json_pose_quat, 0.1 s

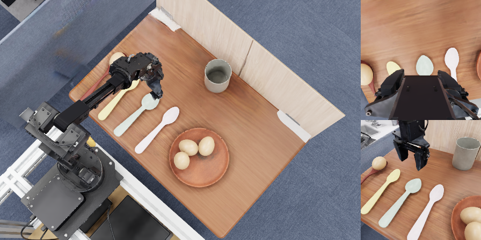R 266 22 87, 0 -2 -100, -22 -98 2, 50. Camera 51 -298 1210, 17 18 -97, 67 -74 -2
{"arm": {"position": [0.266, 0.022, 0.087], "rotation": [0.009, 0.994, -0.110, 0.002], "gripper": 0.050}}

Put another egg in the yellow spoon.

{"arm": {"position": [0.265, -0.014, 0.089], "rotation": [0.001, 0.994, -0.112, 0.000]}}
